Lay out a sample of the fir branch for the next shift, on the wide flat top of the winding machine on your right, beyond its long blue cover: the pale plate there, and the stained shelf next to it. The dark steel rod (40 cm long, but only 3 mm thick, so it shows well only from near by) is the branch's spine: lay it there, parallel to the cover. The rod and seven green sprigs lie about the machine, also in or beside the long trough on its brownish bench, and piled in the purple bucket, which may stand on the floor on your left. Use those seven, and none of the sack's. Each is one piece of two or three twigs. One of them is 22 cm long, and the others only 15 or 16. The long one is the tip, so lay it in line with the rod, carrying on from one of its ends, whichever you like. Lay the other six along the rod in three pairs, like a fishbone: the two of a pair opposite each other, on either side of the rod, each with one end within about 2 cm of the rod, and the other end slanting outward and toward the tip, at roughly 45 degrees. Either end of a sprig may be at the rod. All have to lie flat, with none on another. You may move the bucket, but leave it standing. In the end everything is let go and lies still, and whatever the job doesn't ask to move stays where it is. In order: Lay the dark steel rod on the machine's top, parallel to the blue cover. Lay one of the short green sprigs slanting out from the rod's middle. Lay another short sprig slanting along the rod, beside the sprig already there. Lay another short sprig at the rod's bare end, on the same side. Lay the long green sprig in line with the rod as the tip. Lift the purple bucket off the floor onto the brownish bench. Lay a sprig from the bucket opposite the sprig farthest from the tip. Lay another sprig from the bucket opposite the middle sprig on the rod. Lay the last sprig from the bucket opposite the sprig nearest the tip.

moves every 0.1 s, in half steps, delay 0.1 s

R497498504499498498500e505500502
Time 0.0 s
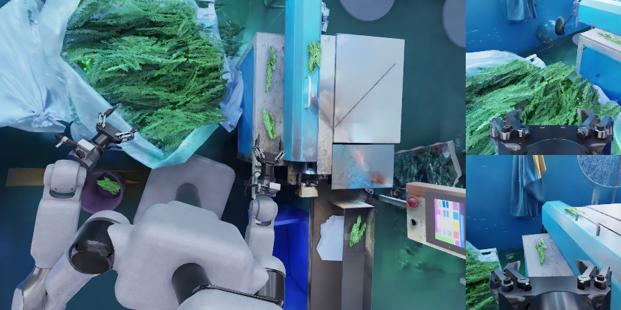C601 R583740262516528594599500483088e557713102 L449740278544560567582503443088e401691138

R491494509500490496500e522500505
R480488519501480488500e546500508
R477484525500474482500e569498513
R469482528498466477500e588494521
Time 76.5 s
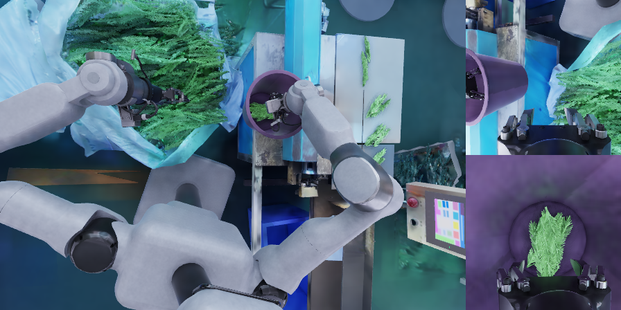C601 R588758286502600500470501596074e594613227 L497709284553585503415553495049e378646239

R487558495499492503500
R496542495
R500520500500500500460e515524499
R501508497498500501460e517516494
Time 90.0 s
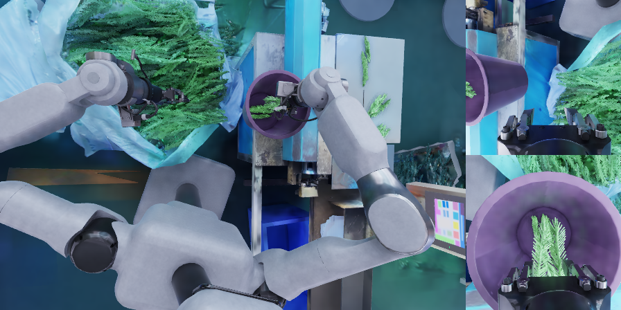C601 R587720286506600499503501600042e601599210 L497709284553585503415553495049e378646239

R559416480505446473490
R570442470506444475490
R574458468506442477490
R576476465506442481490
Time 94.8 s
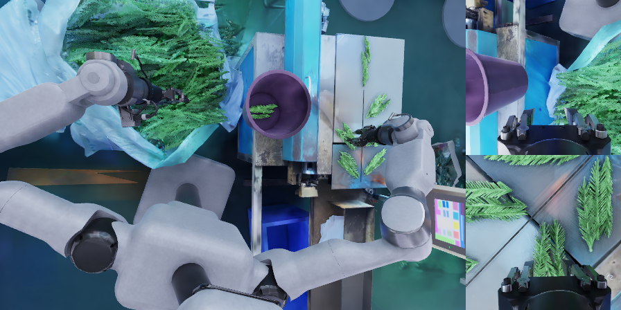C601 R672741259500600500430501428042e621618201 L497709284553585503415553495049e378646239

R514500506
R512502505
R509502505
R504502503
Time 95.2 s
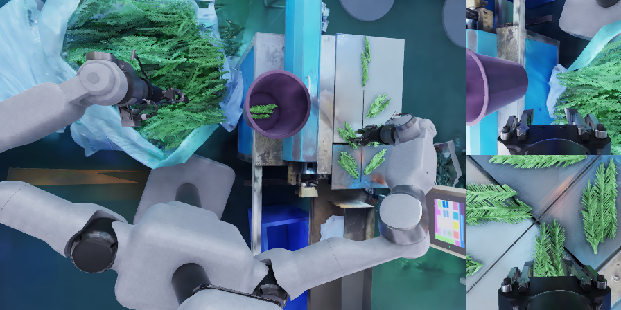C601 R674741259500600500430501428042e622620202 L497709284553585503415553495049e378646239

hold
hold
hold
R500500500500500500516
R500500500500500500516
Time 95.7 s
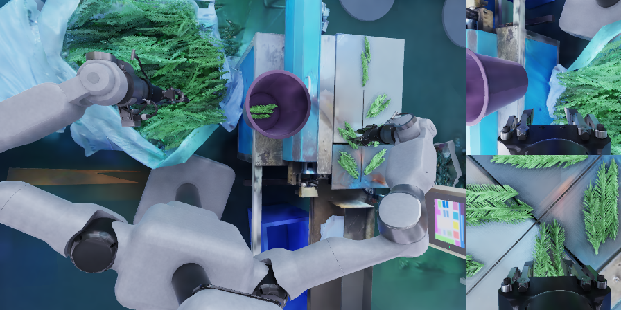C601 R675741260500600500430501428042e622620202 L497709284553585503415553495049e378646239

R500500500500500500513
hold
hold
hold
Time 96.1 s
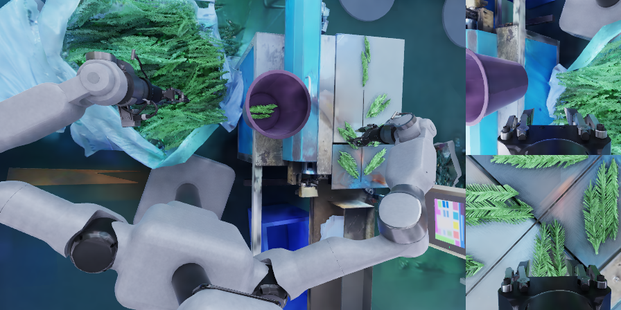C601 R675741260501600500430501428056e621620202 L497709284553585503415553495049e378646239

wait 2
R500476500
R500452500
R487418506505510502523
R470402510510520506523
R448404517518536514516
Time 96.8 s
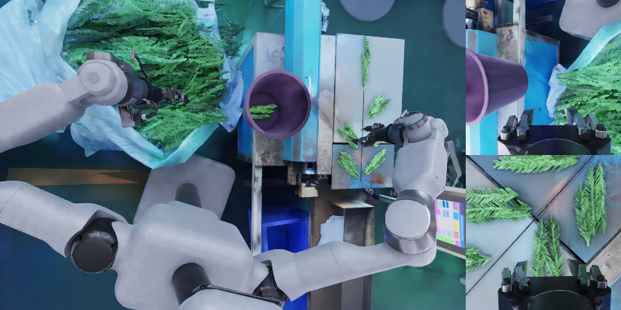C601 R673730261499600503427501432069e621614197 L497709284553585503415553495049e378646239

R434416519524548517500
R423438520526554516500
R413456523528556515500e495452404
R406472522526556512500e493460408
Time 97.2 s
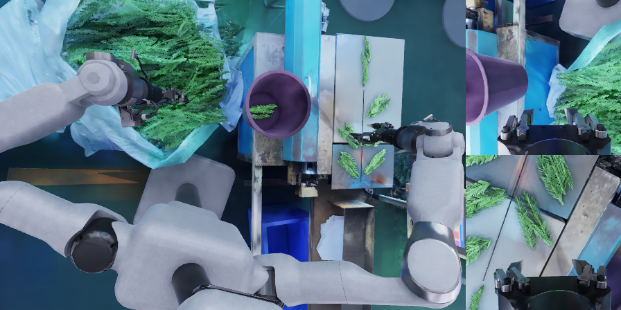C601 R660713266494597523407502464079e621603181 L497709284553585503415553495049e378646239

R405482515521558507500
R401492515515560504500
R396494520513560503500e468458485
R396496520505562502500e442432537
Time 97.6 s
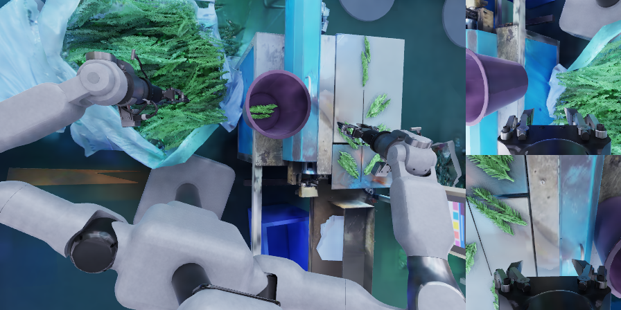C601 R644709272505592539400501510079e619597167 L497709284553585503415553495049e378646239

R404502514497566499500e431432567
R402510513490568503500e427444592
R401512515485566505500e421456608
R407514519481564511500e426476612
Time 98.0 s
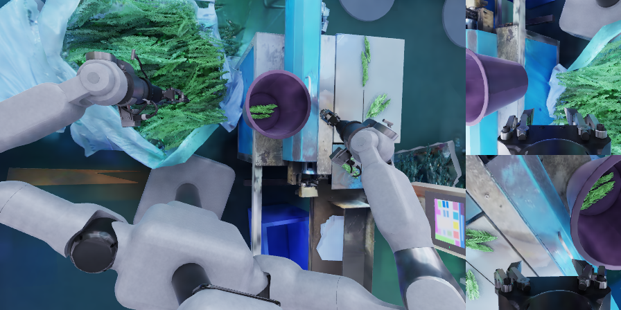C601 R625709276520593532417499555079e607586179 L497709284553585503415553495049e378646239

R411512523481560516500
R417510530483558520500
R415512535485556523500
R415520535487552524500
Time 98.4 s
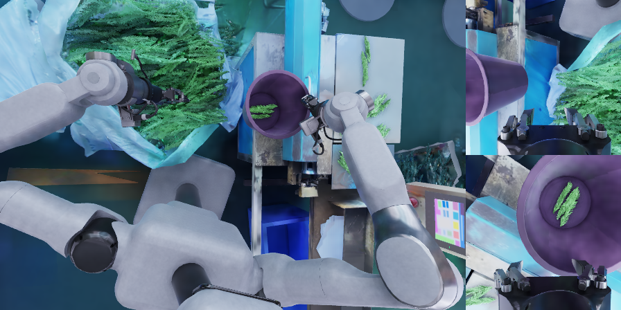C601 R605712279516598509450500587079e595585199 L497709284553585503415553495049e378646239

R415526535490546525500
R433526526494534519500e517540539
R452524521497522513500e521536525
R472514511499510507500
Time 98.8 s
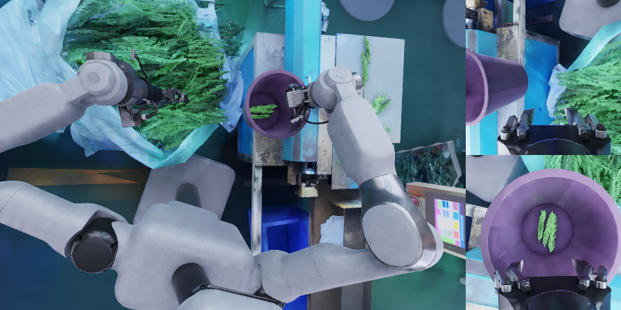C601 R589717285502600500478500598079e593591210 L497709284553585503415553495049e378646239

R493504504
hold
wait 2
R500524500500500500494
R497550499499500503494
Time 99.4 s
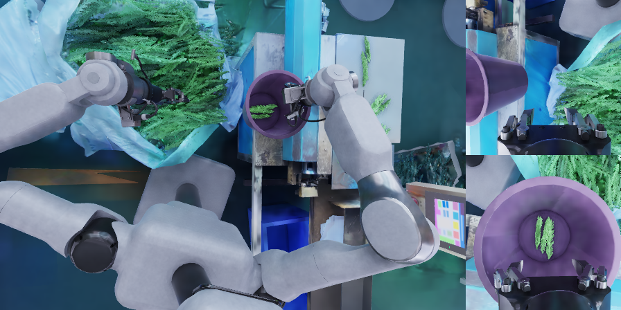C601 R587719286500600500481500598078e595594212 L497709284553585503415553495049e378646239

R497590495498502505495
R498616496
R498632492496502506500e530584543
R496636493495502509500e534596541
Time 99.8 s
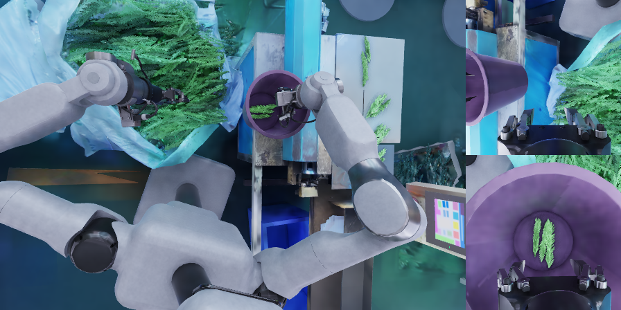C601 R586737286497600500482500598073e597603218 L497709284553585503415553495049e378646239

R496636497497504508500
R496632497499502507500
R496610497
R499590498
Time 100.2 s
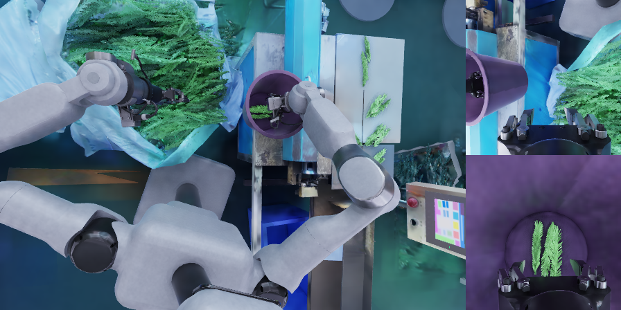C601 R585767285491600498483500599073e601623227 L497709284553585503415553495049e378646239

R499560503
R500540500e511540504
R501518502500500500460e512522497
R499506498498500501460
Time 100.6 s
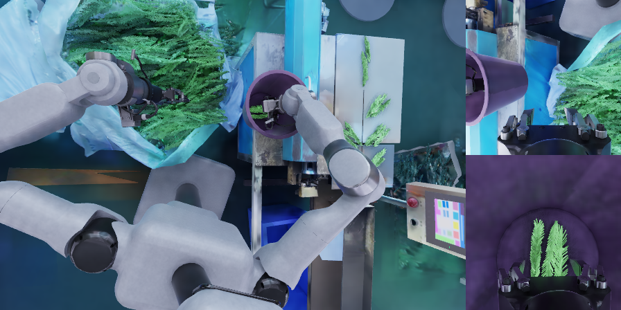C601 R585776286492600498483500599067e601631230 L497709284553585503415553495049e378646239

R501500502500500500460
R498500501501500502460
R498500501501500502460
R499500498500500500460
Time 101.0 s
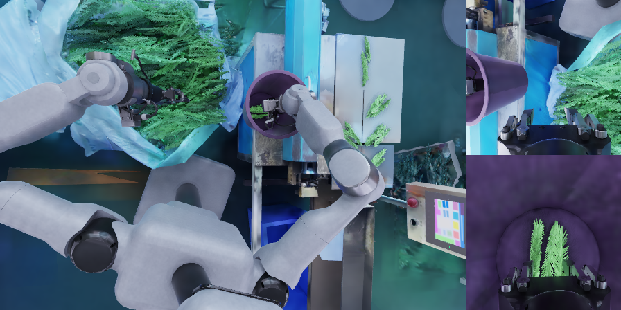C601 R585776286491600498483500599044e602631229 L497709284553585503415553495049e378646239

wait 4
R500478500
R500456500
R502418504
R501394502
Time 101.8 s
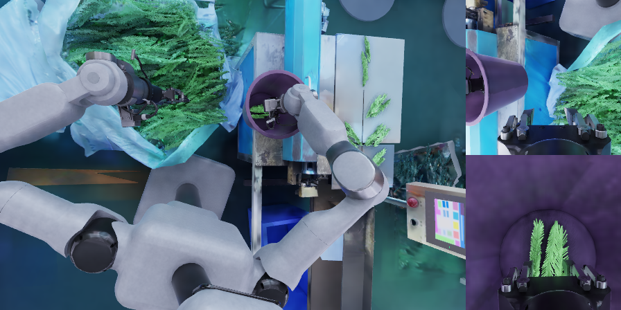C601 R585770285492600498483501599044e602627227 L497709284553585503415553495049e378646239

R500374504
R500368500
R503364501
R505364502e510436444
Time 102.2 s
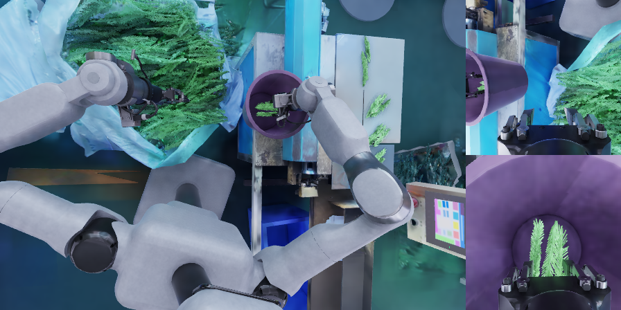C601 R585745285492600498483501599044e603612219 L497709284553585503415553495049e378646239

R515364504503508501490e513444440
R525366506503516501490
R546382507503522501490
R564398509504526500490
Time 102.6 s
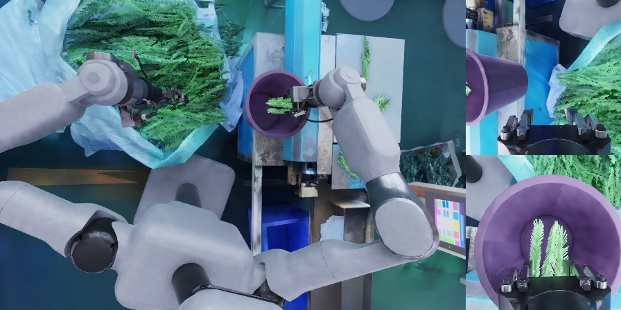C601 R589718285491600498491501600044e605600208 L497709284553585503415553495049e378646239

R597426508504532498490
R618444509505536497490
R633466508506540499490
R633478508504542500490
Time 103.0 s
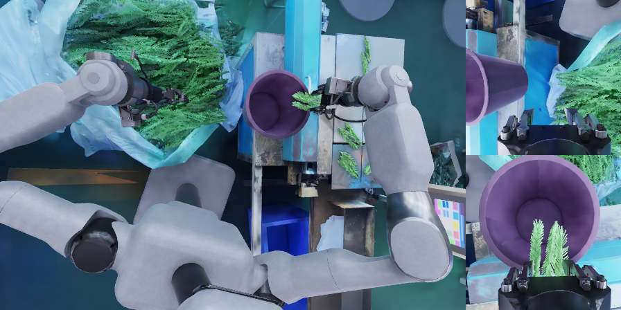C601 R608704286492600503514498599044e609598200 L497709284553585503415553495049e378646239

R635492507504542498490
R635500507504542498490
R636514505504542498490
R636526505504540498490
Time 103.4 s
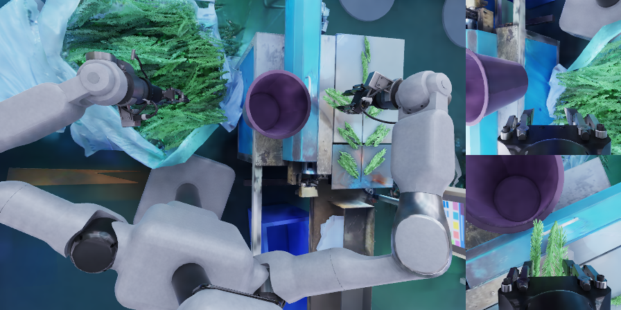C601 R635703288494599508542495591044e614603199 L497709284553585503415553495049e378646239

R624550504502538499490
R617568503503538496490
R598594501503534496490
R580608499501530497490
